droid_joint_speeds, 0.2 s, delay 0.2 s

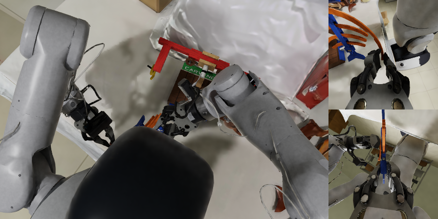R joints 33 -83 -42 -85 104 27 63, 264 79 228, -63 49 -61, -18 -85 -50, 16. L joints -36 -79 114 -122 33 16 73, 169 188 134, -19 -84 -51, -97 23 -3, 5. Camera 122 -30 1221, 19 12 -97, 54 -84 0

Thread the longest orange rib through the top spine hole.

[0.00, 0.00, 0.00, 0.00, 0.00, 0.00, 0.00, 1.00, 0.00, 0.22, -0.21, -0.02, 0.11, -0.08, -0.28, 1.00]
